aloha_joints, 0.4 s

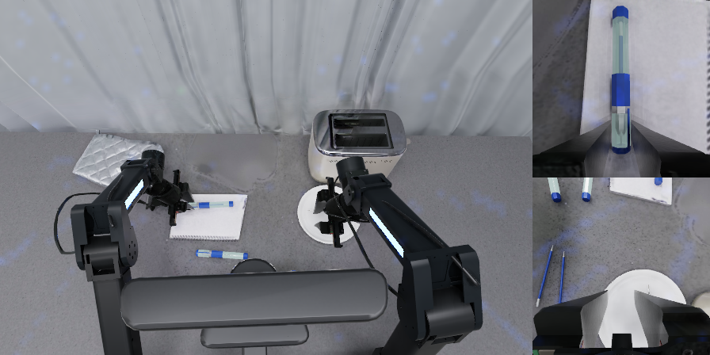R joints 5 105 70 -44 -21 98, 359 -156 133, 11 37 -92, 99 -4 11, 31. L joints 2 143 105 -50 23 -86, 466 199 22, 1 -39 -92, -100 2 -2, 20. Camera 70 -19 929, 47 -1 -89, -6 -100 -2
[0.037, 2.501, 1.841, -0.881, 0.403, -1.510, 0.24, 0.089, 1.831, 1.222, -0.764, -0.370, 1.707, 0.38]

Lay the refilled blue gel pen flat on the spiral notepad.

[0.037, 2.500, 1.837, -0.882, 0.395, -1.510, 0.40, 0.089, 1.831, 1.222, -0.764, -0.370, 1.707, 0.38]
